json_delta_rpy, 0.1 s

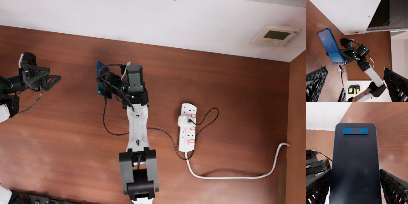R 505 1 118, 28 84 -47, -6 -48 -88, 76. L 478 170 213, 38 -92 3, -10 -1 99, 88. Camera 235 -231 963, 25 4 -97, 14 -99 0

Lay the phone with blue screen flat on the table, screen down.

{"right": {"position": {"x": 7.0, "y": -6.4, "z": -3.9}, "rotation": {"roll": -3.6, "pitch": -1.3, "yaw": -0.1}, "grip": 0.40}, "left": {"position": {"x": 0.6, "y": 0.2, "z": 1.7}, "rotation": {"roll": 0.1, "pitch": -0.2, "yaw": 0.1}}}
